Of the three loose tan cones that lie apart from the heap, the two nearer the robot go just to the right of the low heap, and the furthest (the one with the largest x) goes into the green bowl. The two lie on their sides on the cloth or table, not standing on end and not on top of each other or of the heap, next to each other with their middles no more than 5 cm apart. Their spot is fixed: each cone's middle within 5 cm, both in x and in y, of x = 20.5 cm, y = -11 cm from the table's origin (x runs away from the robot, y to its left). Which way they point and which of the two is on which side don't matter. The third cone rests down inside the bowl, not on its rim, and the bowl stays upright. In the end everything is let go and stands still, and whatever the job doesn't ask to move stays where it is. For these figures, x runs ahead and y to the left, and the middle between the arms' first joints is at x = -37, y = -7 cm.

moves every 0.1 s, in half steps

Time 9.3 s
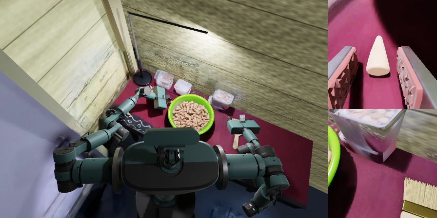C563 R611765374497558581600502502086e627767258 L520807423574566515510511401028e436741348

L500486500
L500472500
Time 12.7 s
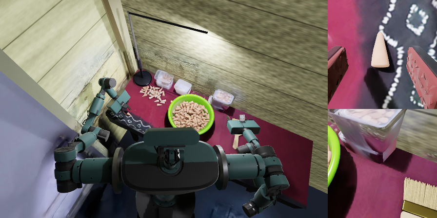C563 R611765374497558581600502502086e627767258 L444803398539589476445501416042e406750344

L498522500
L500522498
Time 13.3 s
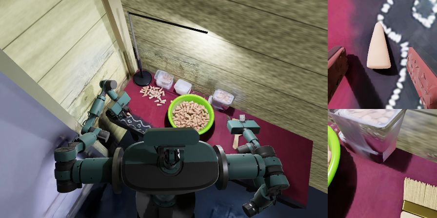C563 R611765374497558581600502502086e627767258 L443809398539589476445501416035e406750343

L500502500500500502466
L500500500500500500480
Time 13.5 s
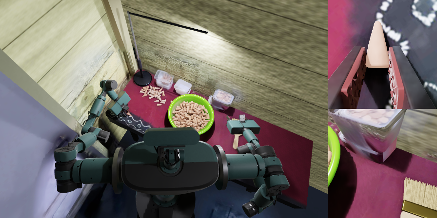C563 R611765374497558581600502502086e627767258 L443809398538589476445501417015e406750343

L500500500500500500494
L500500500500500500494
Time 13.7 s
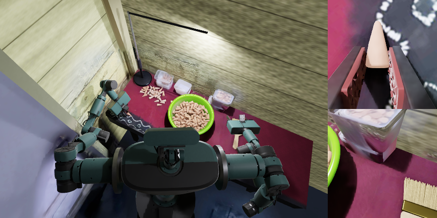C563 R611765374497558581600502502086e627767258 L443809398538589476445501417015e406751343

L500500500500500500494
L500486500
L500472500
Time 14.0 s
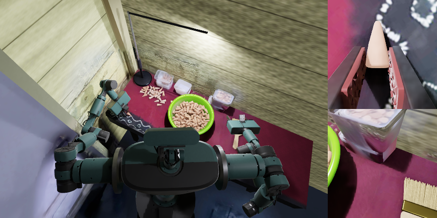C563 R611765374497558581600502502086e627767258 L443808398538589476445501417015e406750343

L507460503
L513454506
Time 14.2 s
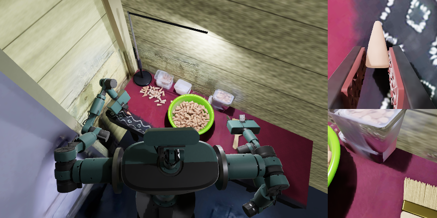C563 R611765374497558581600502502086e627767258 L444803398538589476445500417015e406750344

L518452510
L520450509
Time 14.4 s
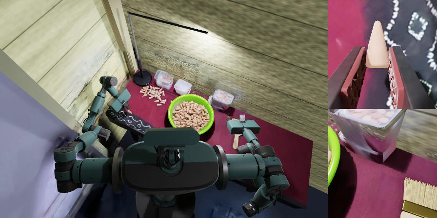C563 R611765374497558581600502502086e627767258 L446798399538589476445501417015e408748346

L513470506
L505492503
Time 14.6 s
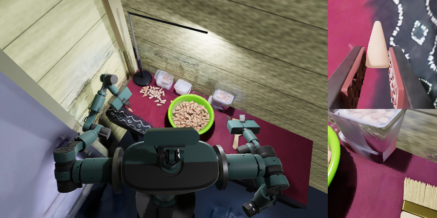C563 R611765374497558581600502502086e627767258 L447795400538589476445501417015e408747347

hold
hold
hold
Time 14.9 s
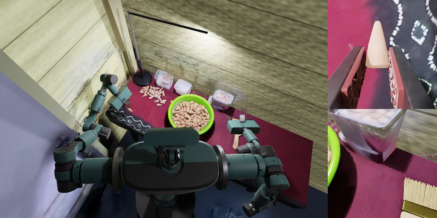C563 R611765374497558581600502502086e627767258 L447795400538589476445501417015e408747347

L509502505502496500490e504502499
L535510521504486499490e520502499
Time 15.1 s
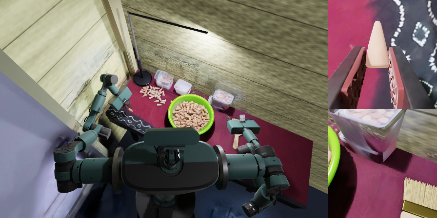C563 R611765374497558581600502502086e627767258 L449796401539589478447502415015e410747347

L571518542506472499490e542502500
L601522560508462497490e561500499
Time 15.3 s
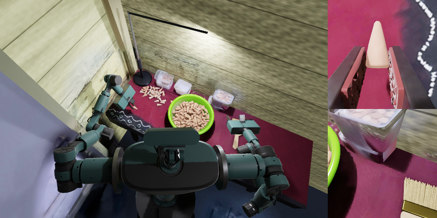C563 R611765374497558581600502502086e627767258 L458798407542590485458504409015e414747346

L625518569511456494490e572498498
L640510573513450492490e580496493
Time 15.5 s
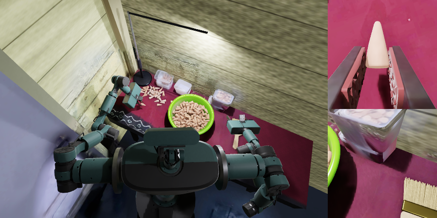C563 R611765374497558581600502502086e627767258 L471799415546589497476509403015e422747346

L645500570512450488490e581492490
L644490562510454484490e581486490
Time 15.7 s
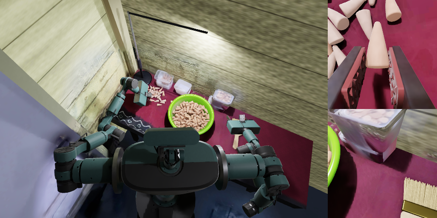C563 R611765374497558581600502502086e627767258 L486799422549586509495513401015e431746345

L635480554510460482490e575484489
L617472542510468482490e563484489
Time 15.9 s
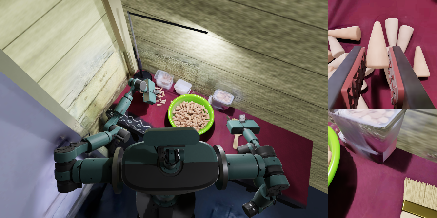C563 R611765374497558581600502502086e627767258 L500796427553583519510516402015e438744344

L591472529508478485490e547488489
L555482516505486491490e529492494
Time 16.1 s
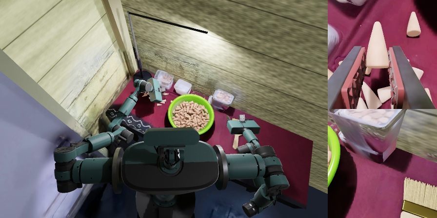C563 R611765374497558581600502502086e627767258 L508794430555579525518518403015e442743343

L521494505501494496490e512496496
hold
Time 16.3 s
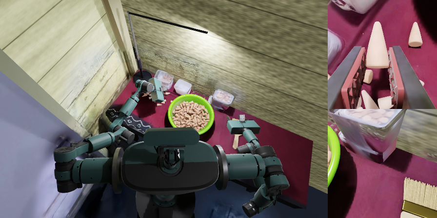C563 R611765374497558581600502502086e627767258 L509793430556579526520518404015e443743343

hold
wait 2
L506506501
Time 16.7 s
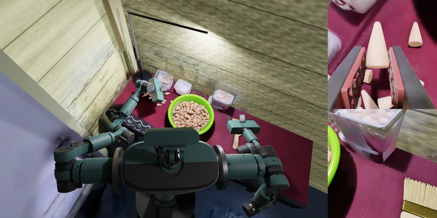C563 R611765374497558581600502502086e627767258 L510794430556579526520518404015e443743343

L514512502
L517514504
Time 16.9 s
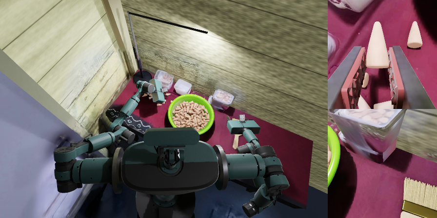C563 R611765374497558581600502502086e627767258 L511796430556579526520518404015e444742343

L517514506
L515516504500502502490
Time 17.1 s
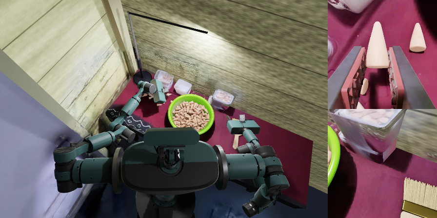C563 R611765374497558581600502502086e627767258 L512798431555579526520518404015e445741344

L515516504
L513516504
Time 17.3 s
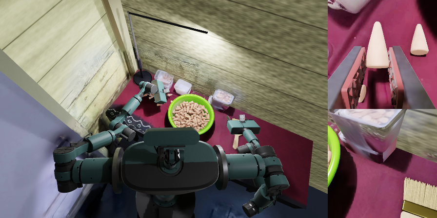C563 R611765374497558581600502502086e627767258 L514800431555580526519518404015e445739345

L513516504
L508518503
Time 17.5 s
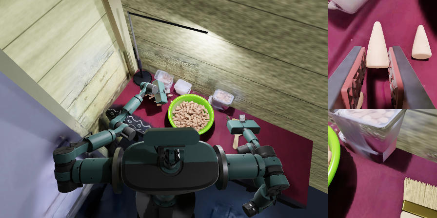C563 R611765374497558581600502502086e627767258 L515802431555580526519518404015e445737346

L507518503
L504520501
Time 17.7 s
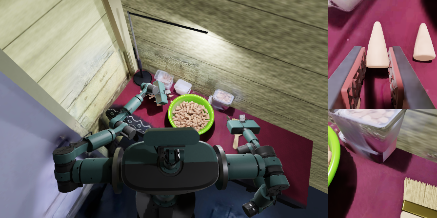C563 R611765374497558581600502502086e627767258 L516804432555580526519518403015e446736347

L502520502
L500518500
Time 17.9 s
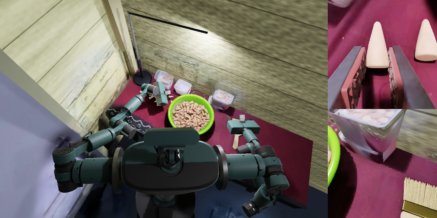C563 R611765374497558581600502502086e627767258 L516806432555580526519518403015e446735347

L500512500
L500508500
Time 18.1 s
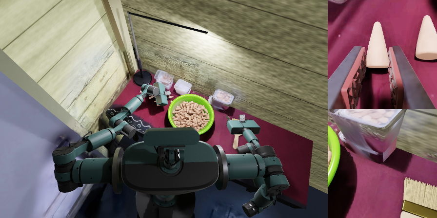C563 R611765374497558581600502502086e627767258 L516807431555580526519518404015e446734348

L500504500
L500502500500500500514
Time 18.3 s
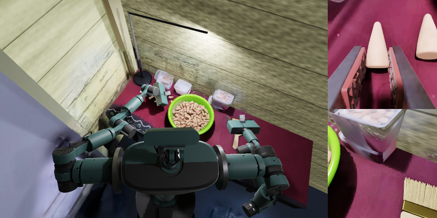C563 R611765374497558581600502502086e627767258 L516808432555580526519518404018e446734348

L500500500500500500513
L500500502500500500506
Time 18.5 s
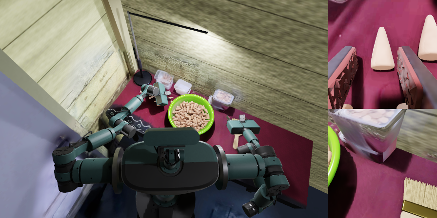C563 R611765374497558581600502502086e627767258 L516808432555579526519518404028e446734348

hold
hold
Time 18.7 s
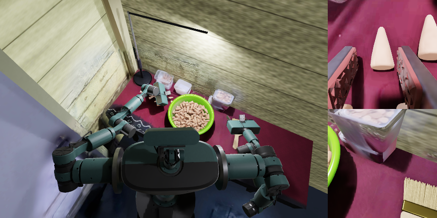C563 R611765374497558581600502502086e627767258 L516808432555580526519518404027e446733348

hold
L500486500
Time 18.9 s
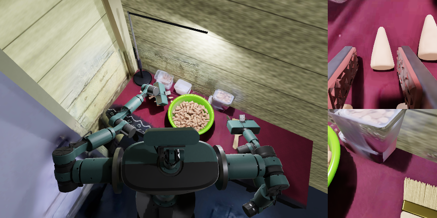C563 R611765374497558581600502502086e627767258 L516807432555579526519518404027e446734348

L500472500
L488460498
